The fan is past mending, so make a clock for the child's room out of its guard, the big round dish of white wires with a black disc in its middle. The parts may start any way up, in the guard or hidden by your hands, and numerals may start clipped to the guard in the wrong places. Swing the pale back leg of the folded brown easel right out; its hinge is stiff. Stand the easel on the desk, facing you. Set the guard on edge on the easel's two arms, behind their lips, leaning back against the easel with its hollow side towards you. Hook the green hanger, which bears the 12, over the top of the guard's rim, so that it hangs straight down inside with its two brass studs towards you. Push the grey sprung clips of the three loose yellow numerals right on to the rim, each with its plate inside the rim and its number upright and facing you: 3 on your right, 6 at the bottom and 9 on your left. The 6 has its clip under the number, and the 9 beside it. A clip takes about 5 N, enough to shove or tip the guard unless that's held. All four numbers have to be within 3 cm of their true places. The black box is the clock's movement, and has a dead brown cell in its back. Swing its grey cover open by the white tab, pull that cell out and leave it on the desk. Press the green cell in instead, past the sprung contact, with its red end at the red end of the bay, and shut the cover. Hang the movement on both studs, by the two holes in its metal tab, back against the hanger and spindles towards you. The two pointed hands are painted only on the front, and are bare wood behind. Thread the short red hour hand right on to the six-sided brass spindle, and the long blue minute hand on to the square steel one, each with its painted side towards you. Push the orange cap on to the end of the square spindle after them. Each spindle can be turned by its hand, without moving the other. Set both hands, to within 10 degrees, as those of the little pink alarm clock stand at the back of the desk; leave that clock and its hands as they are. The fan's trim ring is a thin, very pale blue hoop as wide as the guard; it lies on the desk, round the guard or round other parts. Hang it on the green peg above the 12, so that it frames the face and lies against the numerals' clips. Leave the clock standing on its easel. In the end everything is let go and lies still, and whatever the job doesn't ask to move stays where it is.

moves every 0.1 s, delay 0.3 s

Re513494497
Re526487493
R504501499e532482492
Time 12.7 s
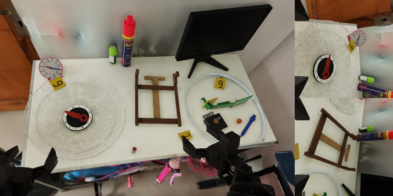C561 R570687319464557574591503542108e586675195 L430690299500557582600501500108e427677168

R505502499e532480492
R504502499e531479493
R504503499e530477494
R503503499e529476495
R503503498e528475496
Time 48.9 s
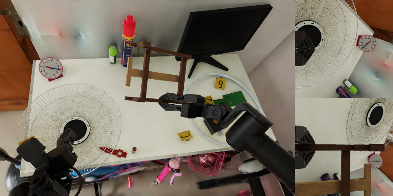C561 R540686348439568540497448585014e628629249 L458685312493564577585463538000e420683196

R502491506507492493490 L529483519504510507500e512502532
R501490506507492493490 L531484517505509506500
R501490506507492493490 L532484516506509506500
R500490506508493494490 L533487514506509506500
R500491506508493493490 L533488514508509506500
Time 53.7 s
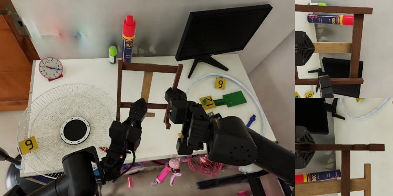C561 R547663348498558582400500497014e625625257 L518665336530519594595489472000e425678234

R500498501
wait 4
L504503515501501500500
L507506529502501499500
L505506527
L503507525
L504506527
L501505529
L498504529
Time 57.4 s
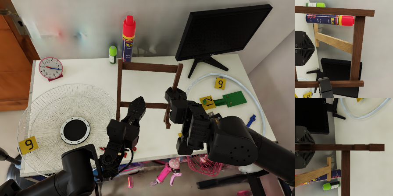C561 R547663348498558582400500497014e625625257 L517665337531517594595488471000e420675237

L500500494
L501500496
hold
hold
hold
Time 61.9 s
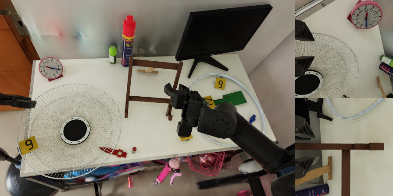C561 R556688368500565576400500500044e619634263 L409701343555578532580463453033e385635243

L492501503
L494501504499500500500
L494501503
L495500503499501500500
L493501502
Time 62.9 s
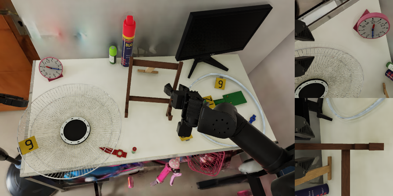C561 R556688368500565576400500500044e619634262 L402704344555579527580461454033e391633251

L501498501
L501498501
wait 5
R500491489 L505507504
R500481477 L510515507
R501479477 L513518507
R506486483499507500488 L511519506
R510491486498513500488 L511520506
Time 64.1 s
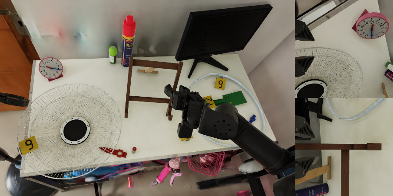C561 R556684363500565576400500501044e620633262 L404706346555579527580461453033e392634253

R509499494497515500490 L511519504
R511507501496517500500 L510516503
R513511505496518501500 L505509502
R515511505496518501500 L502504500e506501505
R519512504496519501500
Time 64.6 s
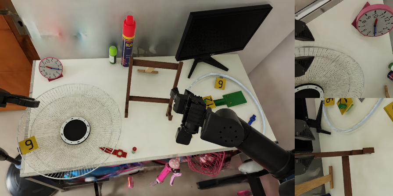C561 R562681358518568571403502523032e620633261 L409714349555579527579461454033e398637256

R520512503496519502500 Le504500503
R526513504496518503500 L500501500499500500466e504500503
R530514505496518504500 L500501500499500500466e504500503
R521509504497512502500 L501500501500500500476
R520509504498510503500e500495503 L500499500500500500495
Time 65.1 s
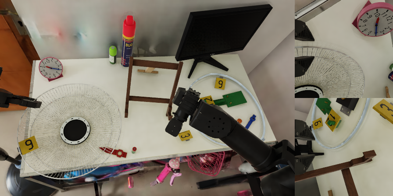C561 R572687360538573556415503553032e614639265 L409716349555579527580461454024e399638257

R527511506498513504500e501493503
R529509506498512502500
R526510508498511503500
R529513509498512505500
R530513510498512505500
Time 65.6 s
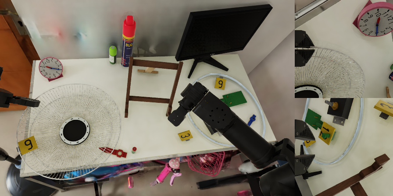C561 R585692362545578543429502570032e613638267 L410715349555579526580460454003e399638258

R530512510498513505500
R530513510498514506500e496495508
R528512510498512505500e496493508
R530510509498512504500
R527511508498512505500
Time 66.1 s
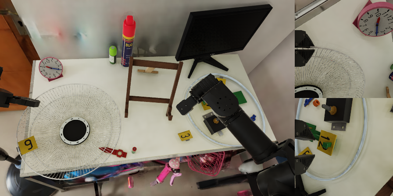C561 R599699366545584530446500584032e612638269 L410715349555579526580461454003e399638258

R523511506498510505500
R513506504499506503500
R511504504500506503500
R510506504500506503500
R512505503499506502500
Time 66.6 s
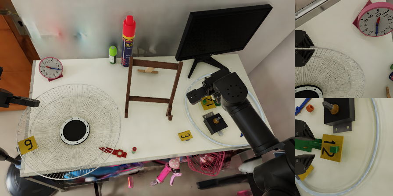C561 R612704369544588519461500592032e609637272 L410715349555579526580461454003e399638258

R508504503499504502500
R506503503500504502500
R506503502500503502500
R505503502500503502500e498494505
R505503502500503502500e498494505
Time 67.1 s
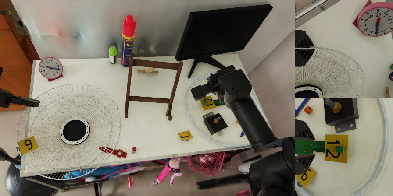C561 R617706370542590514469500595032e607636274 L410715349555579526580461454003e399638258

R508502502500503500500
R506502501
hold
hold
hold
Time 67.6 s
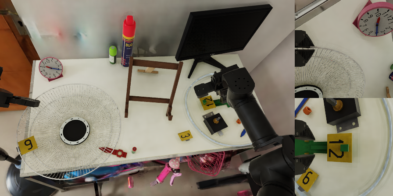C561 R620707370541591512474499596032e606635276 L410715349555579526580461454003e399638257

hold
R505512502499500501500 L499489500
R510524503 L499478499
R512527502 L501469501
R510524501 L505465502
R508518501 L505467502
R506513501 L504472502
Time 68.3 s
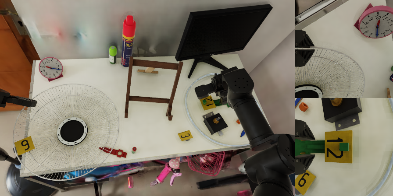C561 R623715371540591511473500596032e603636278 L408710348553581526581461455003e396636256

R504509501 L505476503
R502504501 L505484502
L504486502
L504486501
L504485501
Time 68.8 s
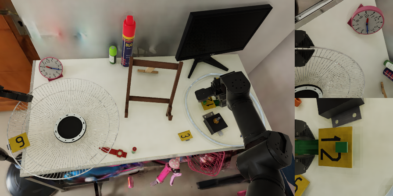C561 R625721372540591511474500596032e598637280 L408700348553581526580462454003e392632253

L505487501
L505487501
L505487502
L505487501
L505490501
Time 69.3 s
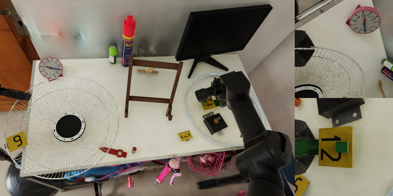C561 R625721372540591511474500596032e598637281 L407696347553581526580462455003e391630253

R500500500500500501468 L505492501
R500500500500500501468 L505494502
R500500500500500501477 L504494502
R500500500500500500490 L504494502
R500500500500501500490 L505495502
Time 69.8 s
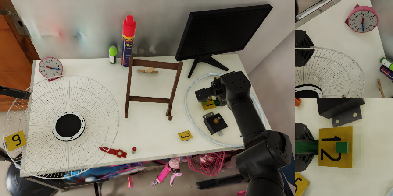C561 R626721372540591511473500596010e598637281 L408694347553581526580462454003e391629253

R500500500500501500490 L505495501
L505495501
L505496501
L504496501
L504496501
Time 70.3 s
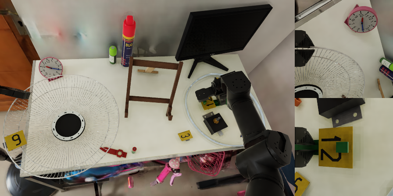C561 R626721372539591511474500597010e598637281 L408694348553580526580462454003e391629253

L504496501
L504496501
L505496501
L504496501
L503497501
L503497501
L503497501
L503497501
L502497501
L501498501
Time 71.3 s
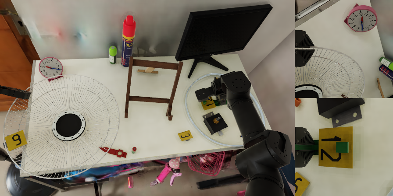C561 R626721372540591511474500597010e598637281 L408694348554580526580461454003e391629253

hold
hold
hold
hold
R500481500 L518487504506504502498
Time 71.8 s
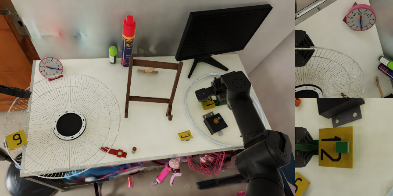C561 R626721372540591511474500597010e599636280 L409693348555579526580461454003e390629252

R500462500 L535473509511509503498
R500455505505500505490 L547465510512511503498
R497459508509501509490 L545466510512510504497
R499473505509502509490 L538471508511509503498
R498486504508502509490 L531476507509507502498
R498492503508502509490 L528477507508506502498
R500494502505501505490 L519485504505504501497
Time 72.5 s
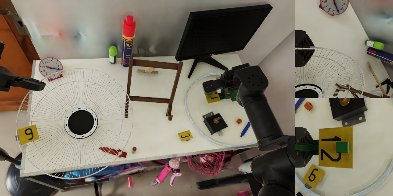C561 R624703374530594518476489597010e608633275 L428678353555577533573476436003e389628251

R500494502505501505490 L519484505506503501498
R497493505507502508490 L522482507507504502498
R500491504508503509490 L530477506508506502498
R501494502504501505490 L519485505506504501498
R501494502504501505490 L517484506506503501498e505504504
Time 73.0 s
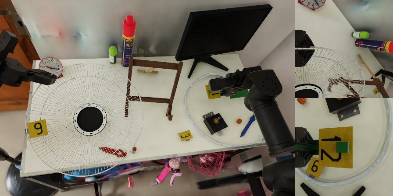C561 R622700376518594528482475595010e614632270 L440669355555574538568486428003e390628252

R498492505507502508490 L522482507507503502498
R500490505508504508490 L532477507508505501497
R501495502504502504490 L518486504505503501497
R499495503504502505490 L516485506506502501497
R498492506506504508490 L521481509508503502497
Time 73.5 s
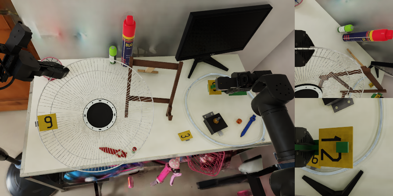C561 R621696378507592538490462592010e618631265 L452660358557571542563496422003e392628255

R500489506507505509490 L530476510509505502497
R500493503504503505490 L518484507506503501497
R501494503504503505490 L517486507506502501497
R498492506506504508490 L522483510508502502497
R501490507506506508490 L530476510510503501497
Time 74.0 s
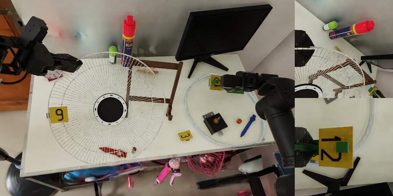C561 R620693380499589546500454589010e620631262 L462651361558567546558506419003e396627258

R501493504503504505490 L518484507506502501497
R499493504504503505490 L517486508507502501497
R498490505505505508490 L522482511509502501497
R499489505505506509490 L530479510510503502498
R500493504503504505490 L518485507507501501498
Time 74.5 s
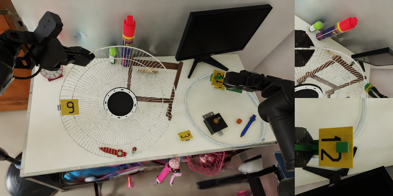C561 R619689383492584554513448584010e622631260 L472644365558562552555517418003e400626262

R500493503503504505490e503495497 L518486507507501501498e510503506
R498490505504506507490e504495497 L522483510509501501498
R500488505503507508490 L531478510510503501498
R499493503502504505490 L518486507507502501498
R499492504503505505490 L517486508508501501498
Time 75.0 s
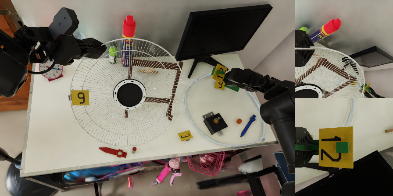C561 R618685385487579560529445578010e623631258 L484635369559556558551529419003e405626265

R498490504503507508490 L522483511510500502498
R498487505503507509490 L531479510511502501498
R500491503502504505490 L518486506507501501498
R499492503503504505490 L516487508507500501498
R498491503503506507490 L522482511510500501498
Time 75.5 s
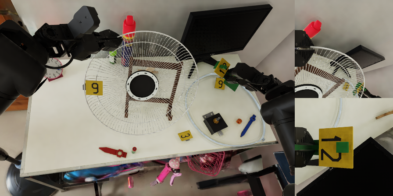C561 R617680387483574565545447572010e624630257 L497627373561548564548542423003e411626269

R498488503503507509490 L531477509512502501498
R499491502503504505490 L518487506508501501498
R498489500503506507490 L504495504503500501498
R496486500504509512490 L498499503
R495480497504510514490 L499497502
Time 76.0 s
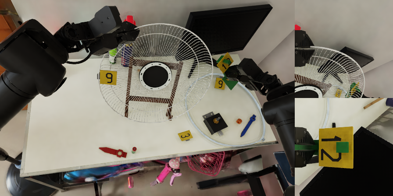C561 R616676389481569570557450565010e625631255 L508620375562539568545553428003e417625272

R494480494503511514490 L499497502
R493478492503510514490 L499498502
R492478490502510514490 L499498502
R493478487502511514490e508496484 L499498502
R491477485502511514490e505503484 L499498502
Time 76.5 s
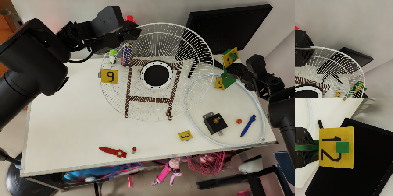C561 R613668387478559578579464550010e627631250 L508620376561540568545553428003e418624272

R492480481501511513490 L499498502
R490479479502511514490 L500498501
R489479475501511513490
R490479472500511511490
R491480478500508508490
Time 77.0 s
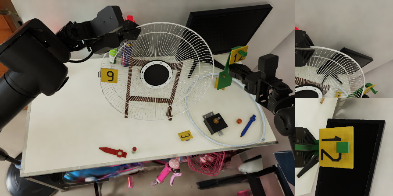C561 R609658379481552583594486531010e628635243 L507619376561540569545553429003e418624272

R493482478499507505490
R494482473497508504490
R492481472497508504490
R495483483499505502490
R497488487499504501490e509488494
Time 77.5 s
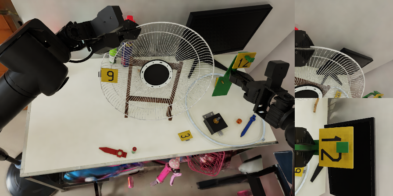C561 R604652364488555582599500514010e625644240 L507619376561539569546554429003e418624272

R500493485497505500490e515481489
R502498484495504498490
R501498487497503498490
R502497491498503499490 Le496496499
R500498493e508488493 Le496495499
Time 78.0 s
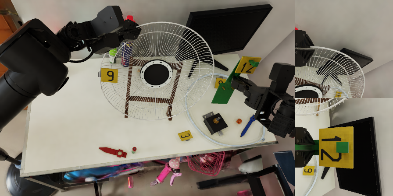C561 R602647355494560580600502506010e626643240 L507619376561539569546554429003e417624272

R501497494498502499490e508487493 L498500501
R501499493498502498490 L498501502
R501498494499502499490
R500498494499502500490
R500498496e504492496
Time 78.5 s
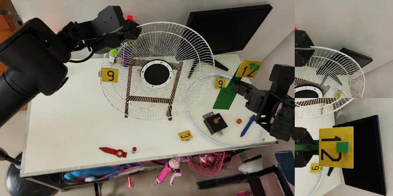C561 R602646351498563578600501502010e628639238 L508619376561539569545554429003e417623272

R501498499e504493497
hold
hold
hold
hold
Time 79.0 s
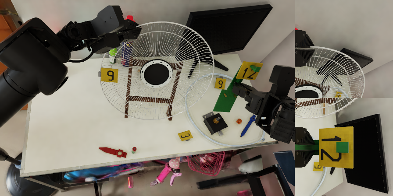C561 R602646349499564577600501501010e629637236 L508619376561539569546554429003e417624272

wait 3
L500509506502500500498
L500519513504500500498
L499528514503499500498
L501528510502499500498
L502516504
L501513499
L501511496
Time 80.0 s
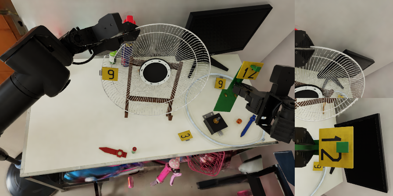C561 R602646349499563577600501501010e629637236 L508626381561535571546558432003e417627272

L501514495
L501513495
L500511495
L500510497
L500510498
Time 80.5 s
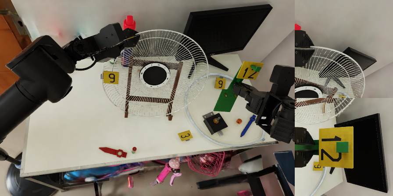C561 R602646349499563577600501501010e629637236 L508631380561534572546558433003e417631271

L500511499498500500522
L500511499498500500522
L500510499498500501518
L500507499499500501507
L499507500
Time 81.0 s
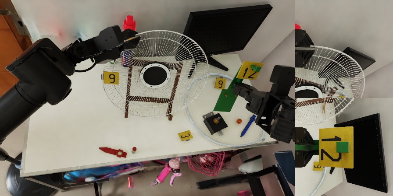C561 R602646349499563577600501501010e629637236 L508632379561534572546558433017e416631270

L499507500
L499507500
L499507500
L499509502496498504500
L498510504493496507500
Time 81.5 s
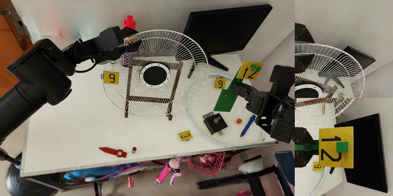C561 R602646349499563577600501501010e629637236 L508632379561534571546558433023e417631271

L501503504494496507500
L500502504494495507500
L500502502496497505500
hold
L499502501500500500476
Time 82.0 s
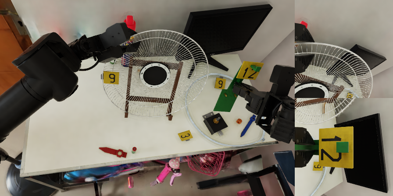C561 R602646349499563577600501501010e629637236 L507635381552546571545556431023e420627273

L499503500500500500476
L499503500500500500484
L499505499499500500491
L499506499499500500491
L499506499499500500491
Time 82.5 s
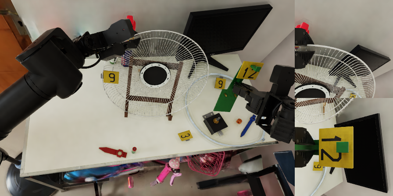C561 R602646349499563577600501501010e629637236 L508634381552546572544557431009e421625274

L499508499
L499511499
L499511499
L500511499
L499511499
L499511499
